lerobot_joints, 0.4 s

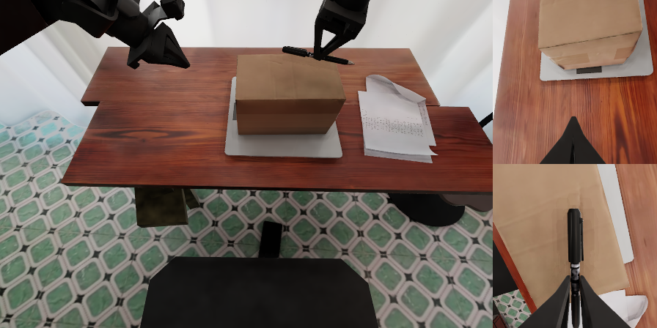R joints -94 33 99 -83 -92 21 71, 612 -109 178, 6 20 -98, 95 -33 -1, 10. L joints 74 -45 -73 80 56 -56 -38, 615 158 153, 20 -58 -79, -96 2 -26, 0. Torso joints 240. Base. Camera 220 22 432, 50 2 -87, 1 -100 -1
{"right_j1.pos": -94.2, "right_j2.pos": 32.5, "right_j3.pos": 99.1, "right_j4.pos": -83.2, "right_j5.pos": -92.4, "right_j6.pos": 20.7, "right_j7.pos": 71.2, "right_grip.pos": 10, "left_j1.pos": 73.9, "left_j2.pos": -44.7, "left_j3.pos": -72.7, "left_j4.pos": 80.3, "left_j5.pos": 55.6, "left_j6.pos": -56.2, "left_j7.pos": -37.9, "left_grip.pos": 0, "t1.pos": 240.0, "forward.pos": 0.0, "left.pos": 0.0, "turn_left.pos": 0.0}

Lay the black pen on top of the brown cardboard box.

{"right_j1.pos": -94.2, "right_j2.pos": 27.9, "right_j3.pos": 99.1, "right_j4.pos": -83.5, "right_j5.pos": -92.5, "right_j6.pos": 16.5, "right_j7.pos": 70.6, "right_grip.pos": 0, "left_j1.pos": 73.9, "left_j2.pos": -44.7, "left_j3.pos": -72.7, "left_j4.pos": 80.3, "left_j5.pos": 55.6, "left_j6.pos": -56.2, "left_j7.pos": -37.9, "left_grip.pos": 0, "t1.pos": 240.0, "forward.pos": 0.0, "left.pos": 0.0, "turn_left.pos": 0.0}
